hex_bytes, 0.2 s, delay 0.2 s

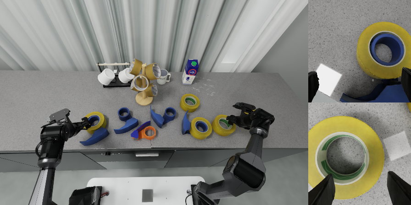R 497 672 339, 13 94 32, 95 -2 -32, 55. L -362 629 276, -23 83 50, 86 -8 51, 99. Camera 783, 4 82 58, 100 -4 0

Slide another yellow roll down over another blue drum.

81785B80480980E7FF715800800800800800800017
